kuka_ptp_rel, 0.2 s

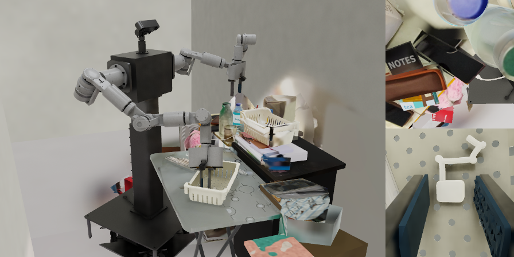R joints -37 101 68 -44 -18 91 99, 588 -270 27, 27 -41 -87, -95 -26 -17, 28. L joints -157 -53 131 -101 103 -126 127, 357 434 285, -1 -1 -100, 3 -100 1, 94. Camera 1381 -1537 856, -53 78 -34, 83 56 0

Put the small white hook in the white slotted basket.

R: PTP_REL {A1 0.31, A2 -0.27, A3 -0.85, A4 0.05, A5 0.73, A6 0.09, A7 0.34}
R: GRIP(31.6)
